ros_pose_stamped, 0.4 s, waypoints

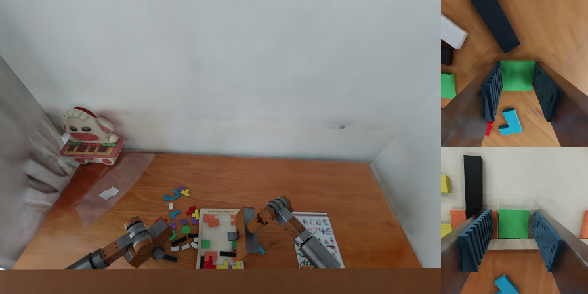R 313 -57 23, 1 27 -96, 100 0 1, 38. L 284 245 12, 0 0 -100, -72 69 0, 28. Base. Camera 58 -1 885, 66 0 -75, 0 -100 0
right_pose: {position: {x: 0.3133, y: -0.0575, z: 0.0227}, orientation: {x: -0.699, y: -0.702, z: -0.101, w: 0.093}}
right_gripper: {position: 0.0380}
left_pose: {position: {x: 0.2842, y: 0.2447, z: 0.0121}, orientation: {x: -0.394, y: 0.919, z: 0.000, w: 0.002}}
left_gripper: {position: 0.0281}
base: {forward: 0.0000, left: 0.0000, turn_left: 0.000}

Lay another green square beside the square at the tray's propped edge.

right_pose: {position: {x: 0.3123, y: -0.0573, z: 0.0263}, orientation: {x: -0.698, y: -0.703, z: -0.100, w: 0.095}}
right_gripper: {position: 0.0367}
left_pose: {position: {x: 0.2832, y: 0.2456, z: 0.0151}, orientation: {x: -0.395, y: 0.919, z: 0.001, w: 0.005}}
left_gripper: {position: 0.0201}
base: {forward: -0.0004, left: 0.0003, turn_left: 0.000}
